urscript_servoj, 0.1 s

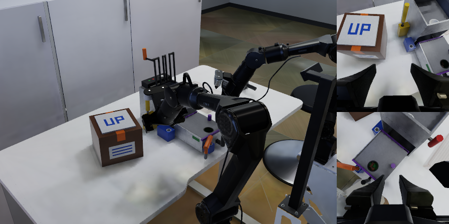R joints 30 85 -62 6 45 -12, 300 -88 121, 35 26 -90, 63 -77 2, 34. L joints -13 74 -54 -8 38 6, 328 190 152, 55 -16 -82, -29 -96 0, 81. Camera -366 801 762, 63 -58 -52, -68 -73 0
servoj([0.5297, 1.4851, -1.0784, 0.1096, 0.7785, -0.2177]) # right
rq_move(169) # right
servoj([-0.2339, 1.2916, -0.9374, -0.1352, 0.6561, 0.1089]) # left
rq_move(48) # left

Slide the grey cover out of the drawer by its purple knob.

servoj([0.4558, 1.5015, -1.1163, 0.2372, 0.7872, -0.4386]) # right
rq_move(168) # right
rq_move(46) # left
